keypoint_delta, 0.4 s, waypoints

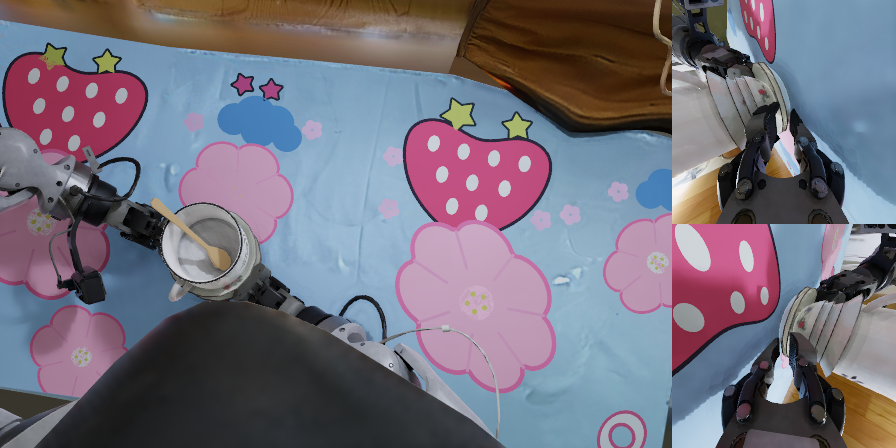R -116 1030 113, -68 51 52, -40 -86 31, 12. L -205 1031 166, 79 51 -34, -46 86 20, 12. Camera 1053, 0 98 18, 100 0 0

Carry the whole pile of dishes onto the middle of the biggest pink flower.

R499471500496490503506511496 L501470499506490497494512502
